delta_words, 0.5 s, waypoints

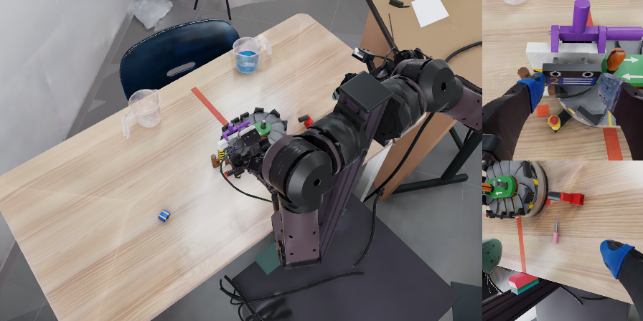R 282 951 804, -67 74 6, 68 58 45, 93. L -9 1002 676, -49 43 76, 84 0 55, 50. Camera 1105, 0 85 53, 100 0 0

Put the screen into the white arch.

R right 0 open 1 L left 3 down 1 away 4 tipaway 0 close 43
